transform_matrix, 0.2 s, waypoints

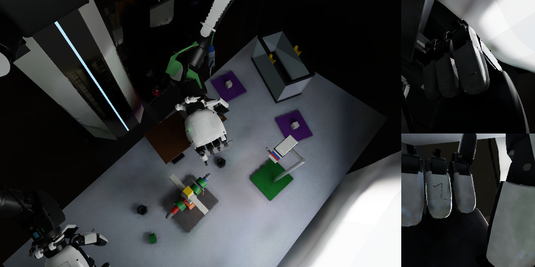R 410 -292 74, 35 69 -63, -89 45 0, 43, tips 39 102 69, 40 34 75, 23 74 8, 39 72 -5, 53 72 -17. L 387 90 144, 19 -60 -78, 91 -18 36, 1, tips 32 -86 67, 31 -58 69, 19 -74 9, 32 -73 -5, 47 -73 -20. Camera 541 -50 857, -27 23 -93, 65 76 0
right matrix: -0.284 -0.894 0.347 0.410 -0.566 0.449 0.692 -0.292 -0.774 0.000 -0.633 0.074; gripper: 0.043; thumb: 0.039 0.102 0.069; index: 0.040 0.034 0.075; middle: 0.023 0.074 0.008; ring: 0.039 0.072 -0.005; little: 0.053 0.072 -0.017
left matrix: 0.359 0.914 0.187 0.387 0.781 -0.185 -0.596 0.090 -0.510 0.361 -0.781 0.144; gripper: 0.001; thumb: 0.032 -0.086 0.067; index: 0.031 -0.058 0.069; middle: 0.019 -0.074 0.009; ring: 0.032 -0.073 -0.005; little: 0.047 -0.073 -0.020

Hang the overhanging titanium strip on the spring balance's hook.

right matrix: -0.282 -0.897 0.342 0.411 -0.569 0.443 0.693 -0.292 -0.773 0.001 -0.635 0.074; gripper: 0.048; thumb: 0.039 0.101 0.069; index: 0.040 0.035 0.074
left matrix: 0.403 0.879 0.253 0.393 0.842 -0.249 -0.479 0.104 -0.358 0.406 -0.841 0.134; gripper: 0.000; thumb: 0.032 -0.087 0.067; index: 0.031 -0.057 0.070
